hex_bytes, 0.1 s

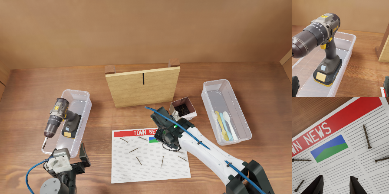R 77 831 243, -8 98 20, 87 16 -46, 29. L -288 724 171, -20 24 95, 98 -2 21, 95. Camera 933, -1 88 47, 100 1 0

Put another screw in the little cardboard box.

73285889577D788753A2F800800800800800800000
